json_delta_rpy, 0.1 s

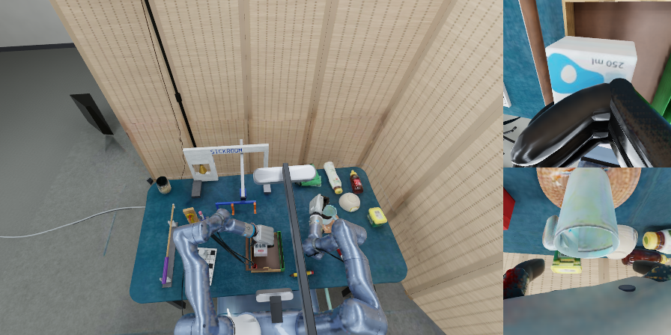R 507 -318 149, 10 -67 -74, 99 16 -1, 88, tips -10 75 135, -22 149 146, -25 79 89, -39 79 74, -58 82 68. L 353 34 108, -24 24 -94, -3 -97 -24, 64, tips 6 85 132, 23 139 146, 24 77 86, 39 75 74, 56 75 66. Camera -57 62 1249, 62 -1 -79, -5 -100 -3

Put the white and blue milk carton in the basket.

{"right": {"grip": 0.92}, "left": {"position": {"x": 3.4, "y": 1.0, "z": -5.0}, "rotation": {"roll": 0.1, "pitch": 0.6, "yaw": -0.1}, "grip": 0.48}}
